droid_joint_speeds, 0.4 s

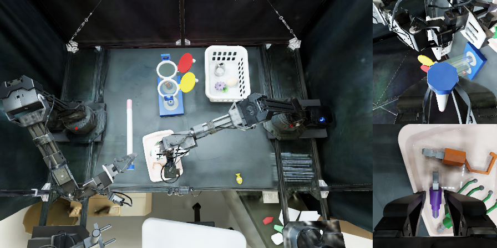R joints 16 46 -29 1 71 -76, -157 58 20, -3 2 -100, -4 100 2, 28. L joints -69 5 25 68 92 -20, -197 176 239, 53 -79 -30, 2 36 -93, 14. Camera -320 -10 1021, 29 0 -96, -1 -100 0

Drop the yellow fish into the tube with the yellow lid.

[0.00, -0.15, -0.05, 0.02, 0.21, 0.00, 0.10, 0.00, 0.00, 0.00, 0.00, 0.00, 0.00, 1.00]
